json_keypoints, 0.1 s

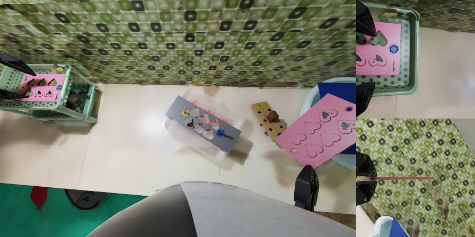R 123 -276 213, 97 -19 14, -8 -83 -56, 5. L 337 572 233, 2 -36 -93, -100 -2 -2, 74. Camera 144 44 607, 26 8 -96, 6 -100 -6
{"right": {"points": [6.2, -253.6, 196.0, 123.8, -265.7, 220.2, 121.9, -286.4, 206.3]}, "left": {"points": [333.9, 615.5, 345.3, 289.4, 571.1, 232.6, 383.8, 572.7, 234.3]}}

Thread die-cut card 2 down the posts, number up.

{"right": {"points": [16.7, -253.0, 198.6, 134.1, -263.8, 223.3, 132.6, -281.6, 214.2]}, "left": {"points": [333.8, 615.4, 345.2, 289.5, 571.1, 232.6, 383.5, 572.6, 234.2]}}
